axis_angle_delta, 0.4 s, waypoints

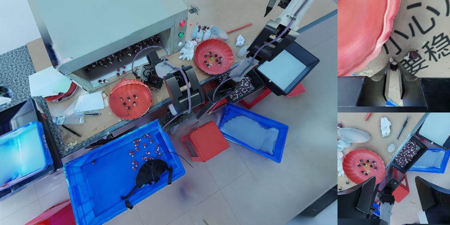R 127 -416 316, 28 -38 -88, -80 -60 0, 87. L 229 183 22, 25 31 -92, 75 -66 -1, 17. Camera -130 302 798, 22 -13 -97, -50 -86 0

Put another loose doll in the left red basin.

right position: 0.0 0.0 0.0
left position: -0.7 -0.1 1.3; rotation: -0.15 0.61 -0.78 2.9; gripper: 0.2
